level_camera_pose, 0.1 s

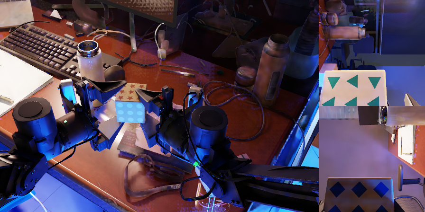R -38 484 537, -67 -1 74, -1 100 0, 56. L -72 476 534, 75 -1 67, -1 -100 0, 84. Camera 719, 0 68 74, 100 0 0
R491621384433499574499600500056 L482619384575499567499400500084

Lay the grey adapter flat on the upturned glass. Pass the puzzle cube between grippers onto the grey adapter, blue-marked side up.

R490621384433499574499600501041 L482618383575499566500400499088
